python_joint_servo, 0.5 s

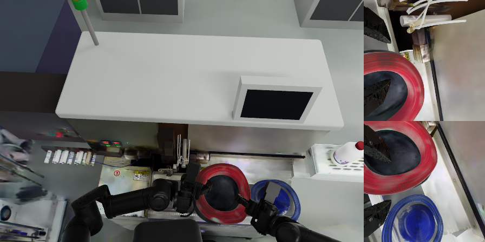R joints -49 -99 97 -145 -116 -10 -46, 276 -330 204, 42 -2 -91, -41 -90 -17, 77. L joints -45 20 -78 -108 96 24 71, 383 -124 194, 53 -31 -79, -36 -92 12, 76. Camera 75 -40 1342, 47 -1 -88, -2 -100 -1
right.servo_j([-0.852, -1.736, 1.692, -2.524, -2.030, -0.180, -0.800])
right.gripper.move(0.077)
left.servo_j([-0.780, 0.348, -1.361, -1.893, 1.670, 0.424, 1.242])
left.gripper.move(0.076)

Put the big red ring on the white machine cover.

right.servo_j([-0.844, -1.718, 1.708, -2.558, -2.034, -0.238, -0.858])
right.gripper.move(0.076)
left.servo_j([-0.815, 0.327, -1.397, -1.865, 1.688, 0.396, 1.232])
